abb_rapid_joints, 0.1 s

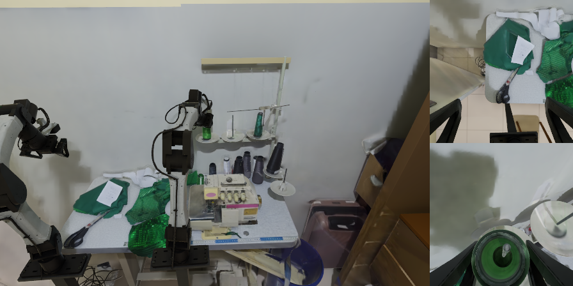R joints -10 109 112 -41 12 9, 523 -344 388, 72 -33 -61, -42 -91 1, 52. L joints 13 78 98 -85 6 12, 273 265 396, 44 -1 -90, -1 -100 1, 98. Camera -509 -311 886, 86 -6 -51, -8 -100 -1
T_ROB_R: MoveAbsJ [-9.6,109.4,112.2,-41.5,12.1,8.8], vmax, fine, tool0;
T_ROB_R: g_MoveTo 52.3;
T_ROB_L: MoveAbsJ [13.3,78.0,98.1,-84.9,6.5,12.1], vmax, fine, tool0;
T_ROB_L: g_MoveTo 98.2;

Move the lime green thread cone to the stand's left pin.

T_ROB_R: MoveAbsJ [-9.5,108.1,111.6,-42.4,12.2,8.9], vmax, fine, tool0;
T_ROB_R: g_MoveTo 53.6;
